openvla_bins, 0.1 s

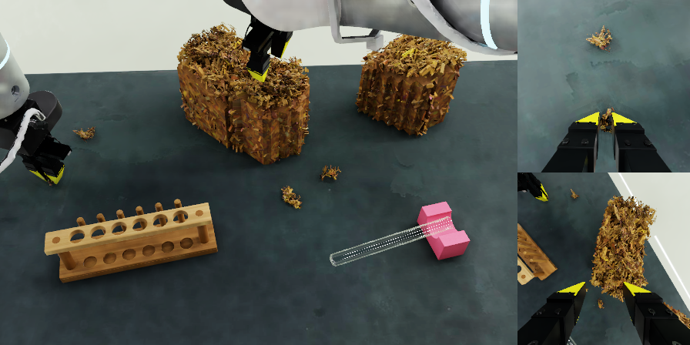R 16 -169 776, -9 52 85, 48 -73 49, 51. L -368 5 899, 7 57 82, 94 23 -24, 13. Camera 692, -3 -66 -75

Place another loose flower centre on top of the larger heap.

134 150 129 128 137 144 158 139 114 119 128 128 126 0
